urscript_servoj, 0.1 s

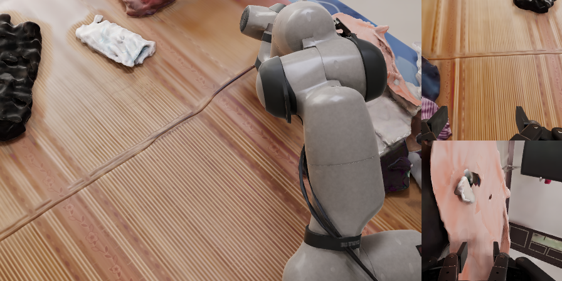R joints -23 51 -12 -83 -65 113 25, 486 -859 97, -44 -80 -41, -1 -46 89, 39. L joints 7 -64 4 -163 -2 127 10, 346 342 346, 46 0 -89, -1 -100 0, 89. Camera -33 40 1059, 44 -33 -84, -60 -80 0
servoj([-0.4098, 0.8926, -0.2113, -1.4418, -1.1329, 1.9793, 0.4294]) # right
rq_move(144) # right
servoj([0.1305, -1.1089, 0.0663, -2.8504, -0.0308, 2.2160, 0.1815]) # left
rq_move(0) # left

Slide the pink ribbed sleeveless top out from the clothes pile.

servoj([-0.4110, 0.8843, -0.2101, -1.4427, -1.1261, 1.9712, 0.4235]) # right
rq_move(254) # right
